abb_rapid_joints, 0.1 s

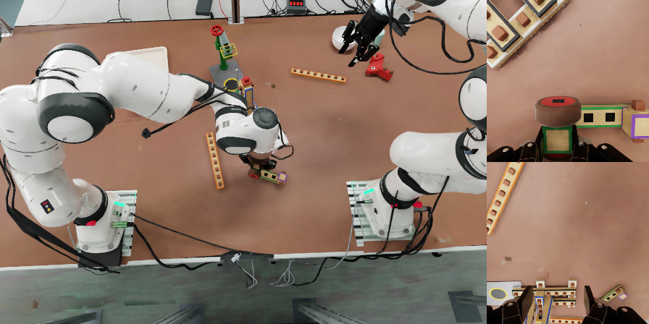R joints -28 -18 34 -131 31 106 65, 422 -375 302, -15 33 -93, -95 -30 4, 63. L joints -54 28 -23 -116 16 140 -65, 127 -51 65, 1 1 -100, -39 -92 -2, 32. Camera -257 11 1030, 39 -1 -92, -5 -100 -1
T_ROB_R: MoveAbsJ [-28.3,-17.6,33.8,-131.4,31.3,106.4,64.6], vmax, fine, tool0;
T_ROB_R: g_MoveTo 63.0;
T_ROB_L: MoveAbsJ [-54.1,28.3,-23.4,-115.9,16.3,139.5,-64.9], vmax, fine, tool0;
T_ROB_L: g_MoveTo 31.9;

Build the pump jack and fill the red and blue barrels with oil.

T_ROB_R: g_MoveTo 62.3;
T_ROB_L: MoveAbsJ [-54.8,31.0,-23.0,-114.3,16.8,140.6,-65.4], vmax, fine, tool0;
T_ROB_L: g_MoveTo 0.0;
